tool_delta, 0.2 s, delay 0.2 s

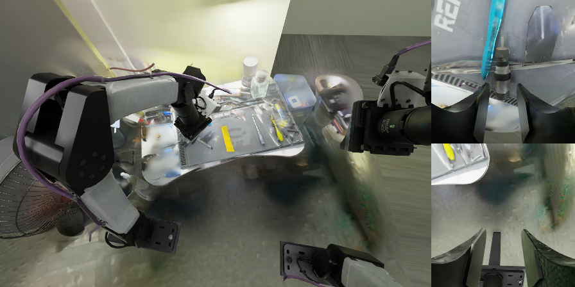R 297 381 171, 6 88 48, 99 -1 -12, 45. L -134 543 294, 7 100 7, 67 0 -74, 35. Camera 564, -7 90 44, 100 8 0

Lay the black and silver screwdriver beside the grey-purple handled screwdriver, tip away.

R500500500500500500500 L498501506499497500499
